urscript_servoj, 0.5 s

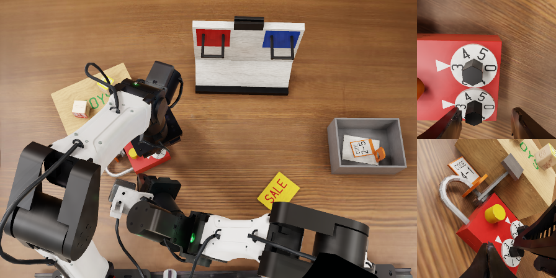R joints 74 113 51 24 35 -21, 218 169 78, 73 47 -50, 68 -41 61, 0. L joints -21 104 66 -50 -1 -48, 301 136 59, 3 -1 -100, 45 -89 2, 36. Camera 12 24 910, 33 0 -94, -2 -100 -1
servoj([1.2941, 1.9761, 0.8939, 0.4274, 0.6092, -0.3725]) # right
rq_move(255) # right
servoj([-0.3657, 1.8219, 1.1524, -0.8788, -0.0119, -0.8342]) # left
rq_move(155) # left

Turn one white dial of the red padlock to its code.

servoj([-0.3612, 1.8219, 1.1215, -0.8766, -0.0105, -0.8119]) # left
rq_move(153) # left
